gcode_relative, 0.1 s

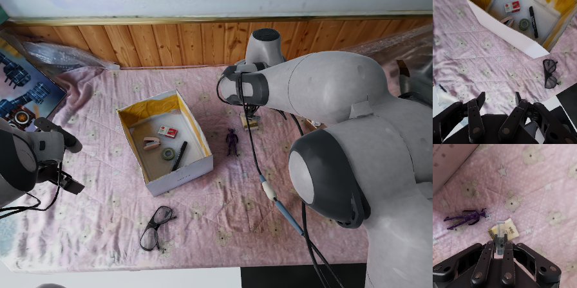R 657 -152 61, 0 0 -100, 96 -29 0, 19. L 348 365 191, 7 -4 -100, -52 -85 0, 71. Camera 110 -26 845, 48 0 -88, 0 -100 0

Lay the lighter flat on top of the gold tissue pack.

T1 G91 G1 X0.7 Y-0.5 Z-2.1 A0.0 B0.0 C0.0 S0.3
T2 G91 G1 X0.0 Y0.0 Z0.0 A0.0 B0.0 C0.0 S71.5
